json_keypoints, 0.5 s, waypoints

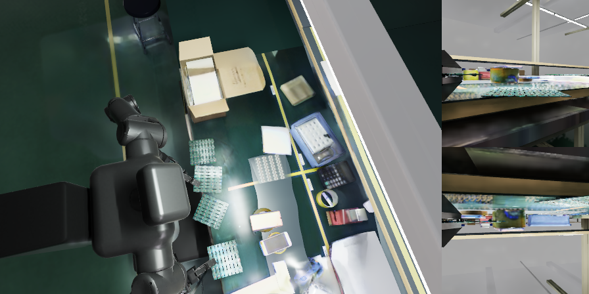R 127 -256 34, 95 32 0, 0 0 100, 4. L 126 107 33, 76 -65 0, 0 -1 -100, 4. Camera 197 -114 1213, 7 31 -95, 98 -22 0
{"right": {"points": [13.8, -294.1, 33.2, 127.5, -255.5, 21.5, 127.4, -255.6, 45.6]}, "left": {"points": [34.4, 185.0, 32.9, 125.6, 107.0, 21.0, 125.7, 107.1, 45.1]}}

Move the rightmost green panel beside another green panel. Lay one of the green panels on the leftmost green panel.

{"right": {"points": [51.6, -245.6, 52.3, 130.5, -157.1, 31.1, 131.9, -155.8, 51.0]}, "left": {"points": [33.5, 267.5, 51.9, 129.7, 198.3, 30.5, 131.9, 198.1, 50.4]}}
